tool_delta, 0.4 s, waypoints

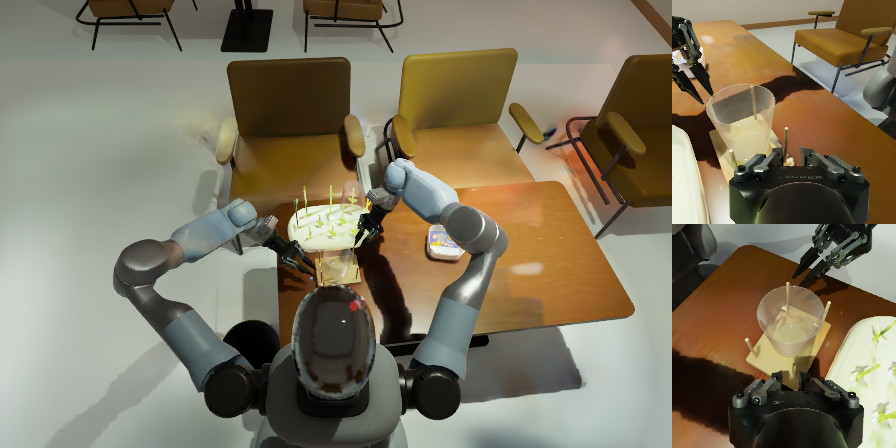R 90 1133 681, -39 86 -32, -61 2 79, 21. L -62 1143 591, 73 60 -33, -40 -1 -91, 22. Camera 1234, 1 83 56, 100 -1 0

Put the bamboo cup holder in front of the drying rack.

R498504427498499500501 L500495428502500500501
